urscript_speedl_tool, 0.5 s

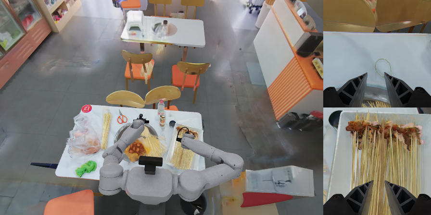R 224 1285 554, 9 92 38, 97 1 -24, 17. L -142 1369 806, 3 72 70, 100 0 -4, 28. Camera 1407, 2 82 57, 100 -3 0

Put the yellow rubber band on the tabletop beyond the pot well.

speedl(in_tool([0.122, -0.061, 0.053, 0.12, 0.02, -0.27]), a=5) # right
rq_move(186) # right
speedl(in_tool([-0.001, 0.000, 0.071, 0.00, 0.00, 0.00]), a=5) # left
rq_move(173) # left
